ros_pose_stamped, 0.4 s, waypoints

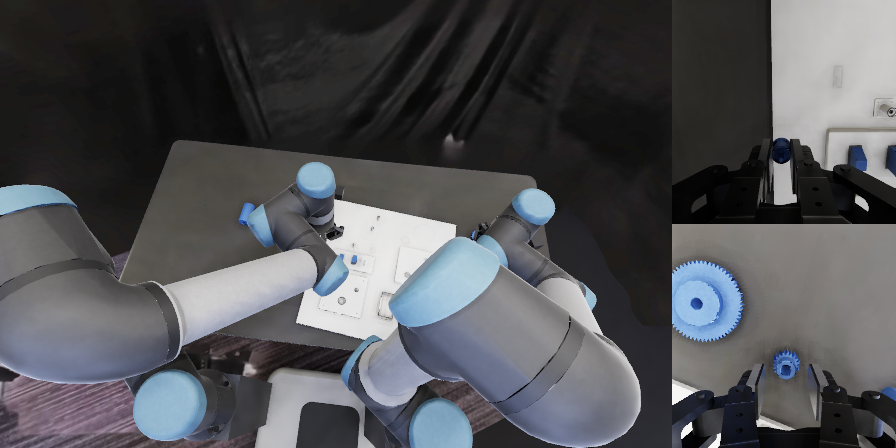R 421 -414 51, 0 0 -100, -96 -29 0, 31. L 425 24 69, 0 0 -100, -13 -99 0, 12. Camera 40 -42 951, 44 3 -90, 10 -100 2
right_pose: {position: {x: 0.4212, y: -0.4144, z: 0.0514}, orientation: {x: 0.804, y: -0.595, z: 0.001, w: 0.002}}
right_gripper: {position: 0.0309}
left_pose: {position: {x: 0.4250, y: 0.0238, z: 0.0692}, orientation: {x: 0.998, y: -0.067, z: -0.001, w: 0.001}}
left_gripper: {position: 0.0122}

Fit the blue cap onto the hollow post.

right_pose: {position: {x: 0.4214, y: -0.4143, z: 0.0516}, orientation: {x: 0.804, y: -0.595, z: 0.001, w: 0.002}}
right_gripper: {position: 0.0306}
left_pose: {position: {x: 0.4255, y: -0.0720, z: 0.0660}, orientation: {x: 0.998, y: -0.066, z: -0.002, w: -0.001}}
left_gripper: {position: 0.0000}
